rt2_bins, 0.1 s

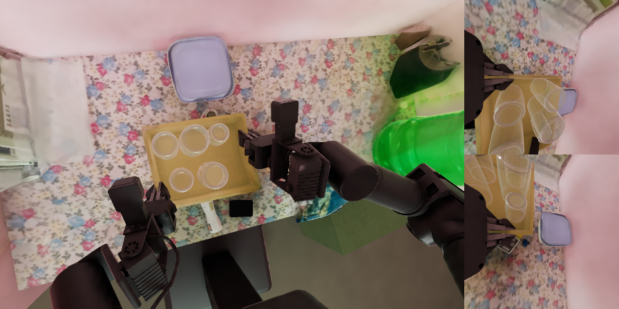R 375 -46 181, 49 21 -85, 9 -98 -19, 6. L 281 180 169, 50 -17 -85, 4 -98 21, 5. Camera 327 145 782, 1 -24 -97, -18 -96 24

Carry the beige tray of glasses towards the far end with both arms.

0 128 117 128 127 128 127 255 129 118 128 128 128 126 255
